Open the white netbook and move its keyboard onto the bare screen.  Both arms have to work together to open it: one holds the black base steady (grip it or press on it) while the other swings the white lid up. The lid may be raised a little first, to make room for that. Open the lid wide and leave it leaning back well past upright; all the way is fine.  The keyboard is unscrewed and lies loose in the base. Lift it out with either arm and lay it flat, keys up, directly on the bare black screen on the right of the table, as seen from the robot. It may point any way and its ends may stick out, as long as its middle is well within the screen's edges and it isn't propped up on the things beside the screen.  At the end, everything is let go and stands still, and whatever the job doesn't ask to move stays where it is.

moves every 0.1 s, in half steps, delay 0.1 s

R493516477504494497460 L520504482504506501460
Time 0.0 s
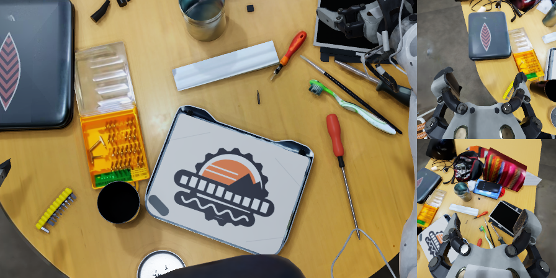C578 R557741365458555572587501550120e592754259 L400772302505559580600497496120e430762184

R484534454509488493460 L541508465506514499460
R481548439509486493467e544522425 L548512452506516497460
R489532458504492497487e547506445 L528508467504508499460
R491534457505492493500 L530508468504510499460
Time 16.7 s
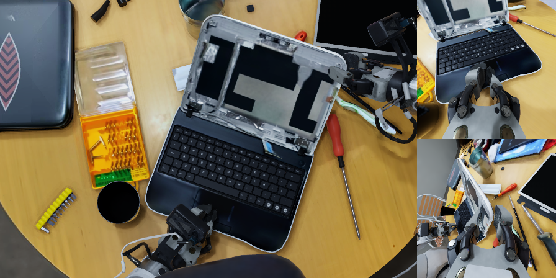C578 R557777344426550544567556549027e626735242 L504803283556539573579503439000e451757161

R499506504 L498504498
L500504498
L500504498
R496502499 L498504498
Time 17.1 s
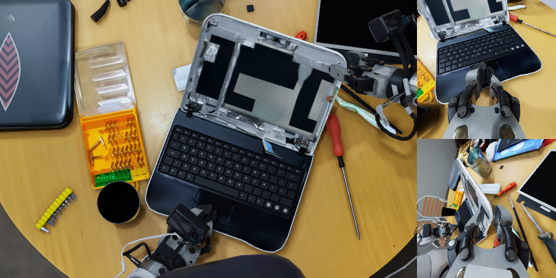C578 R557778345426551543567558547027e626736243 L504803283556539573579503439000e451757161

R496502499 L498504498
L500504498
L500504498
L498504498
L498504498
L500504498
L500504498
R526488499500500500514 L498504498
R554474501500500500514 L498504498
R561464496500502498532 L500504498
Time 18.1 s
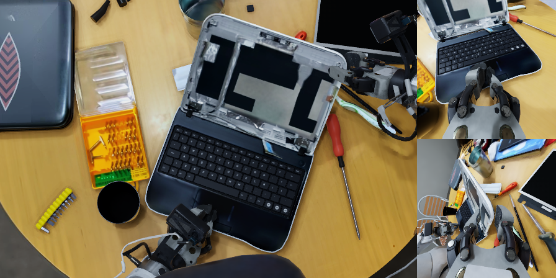C578 R559776344425550543566558548035e626734242 L504803283556539573579503439000e451757161

R546460484500502498524 L500504498
R516456466500500498540 L492488487
R499454458501500496538 L485472476498502500500
R482474453500494486527 L470462464
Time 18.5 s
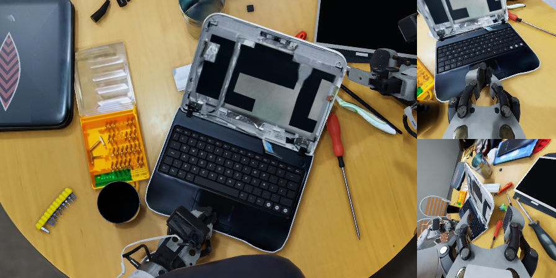C578 R566767340425550544566558547081e632726238 L504803281556540572578502438000e450756160

R474494454501486478510 L453464458
R479502471500490484500 L466480469
R475512477501488480500 L466480467
R466522469502484472500 L459472459
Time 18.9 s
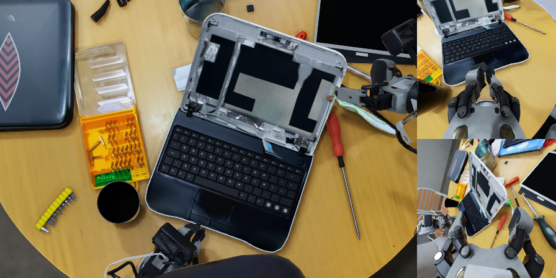C578 R561765333429558540570550552099e635720236 L498798273557540572578502437000e446751152

R471514476501486480500 L466480467
R471512476501486480500 L466478467
R465520473502484472500 L459472459
R469512478503486480500 L466480467
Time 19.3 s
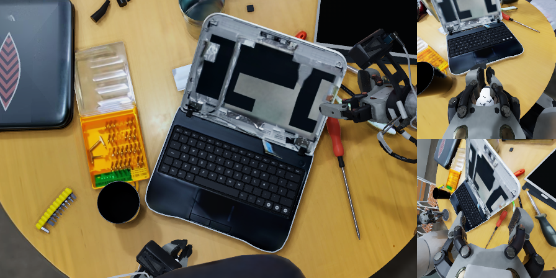C578 R556770328437570533572537559099e634719240 L492794265557540572578502438000e442746145

R464510479502486482500 L483490488
R463520471502482472500 L494492501
R448522463502478470500 L493492505
R446518467502478468500 L493492505
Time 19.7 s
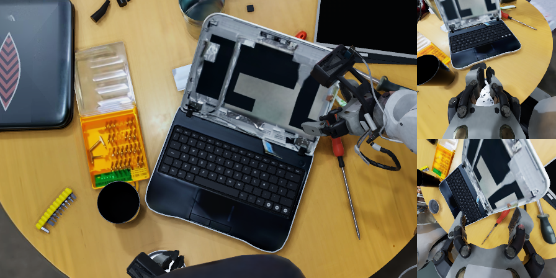C578 R549775322447581527570524568099e631724245 L489793262557540572578502438000e440742142

R446520465502478468500 L495492505
R444518465504478470500 L495492505
R448520465502478470500 L496494503
R446522463502478470500e452510560 L498496502
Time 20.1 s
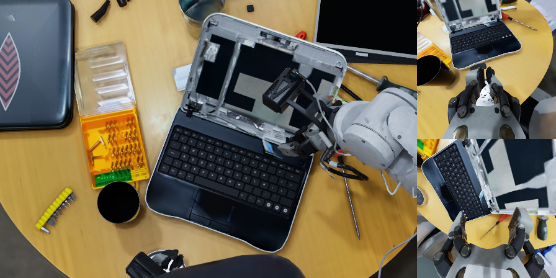C578 R540780315465591521563506578099e622733254 L489792262556540572578502438000e440742142

R448522465502478470500e450502564
R452522466502478466500
R450522465502478466500
R454522468502476466500
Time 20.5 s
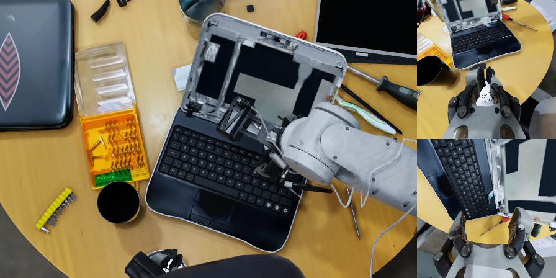C578 R530786307483597517550493586099e611732267 L489792263556540572578502438000e440742142

R461524473504478466500
R463526477505478464500
R470536484503486476500e424450557
R480538497503494488500
